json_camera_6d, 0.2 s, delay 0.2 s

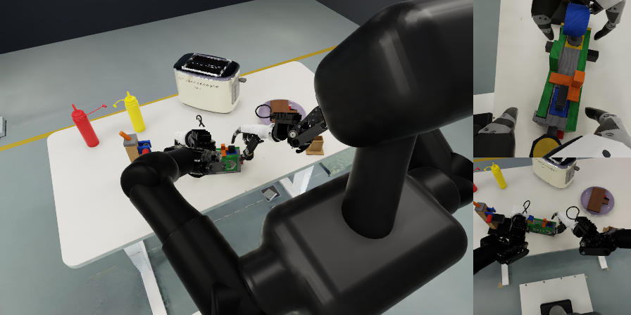R 1 -23 973, -65 65 39, -34 -71 61, 71, tips -21 100 188, -18 185 200, -34 117 152, -55 123 145, -76 129 139. L -132 -4 982, 14 62 77, -33 -71 62, 67, tips 19 115 170, 21 213 181, 30 145 130, 52 150 125, 74 154 119. Camera 811, 0 -66 -75
{"right": {"position": [0.001, -0.023, 0.973], "rotation": [-0.675, -0.270, -0.687, -0.340, -0.712, 0.614], "gripper": 0.071, "thumb": [-0.021, 0.100, 0.188], "index": [-0.018, 0.185, 0.200], "middle": [-0.034, 0.117, 0.152], "ring": [-0.055, 0.123, 0.145], "little": [-0.076, 0.129, 0.139]}, "left": {"position": [-0.132, -0.004, 0.982], "rotation": [-0.933, 0.343, -0.111, -0.334, -0.708, 0.623], "gripper": 0.067, "thumb": [0.019, 0.115, 0.170], "index": [0.021, 0.213, 0.181], "middle": [0.030, 0.145, 0.130], "ring": [0.052, 0.150, 0.125], "little": [0.074, 0.154, 0.119]}}

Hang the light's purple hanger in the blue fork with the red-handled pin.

{"right": {"position": [0.001, -0.023, 0.972], "rotation": [-0.675, -0.269, -0.687, -0.342, -0.711, 0.614], "gripper": 0.079, "thumb": [-0.021, 0.100, 0.188], "index": [-0.018, 0.185, 0.200], "middle": [-0.034, 0.117, 0.152], "ring": [-0.055, 0.123, 0.145], "little": [-0.076, 0.129, 0.139]}, "left": {"position": [-0.133, -0.010, 0.974], "rotation": [-0.933, 0.342, -0.110, -0.333, -0.708, 0.623], "gripper": 0.077, "thumb": [0.019, 0.114, 0.170], "index": [0.020, 0.214, 0.181], "middle": [0.030, 0.145, 0.130], "ring": [0.052, 0.150, 0.125], "little": [0.074, 0.154, 0.119]}}
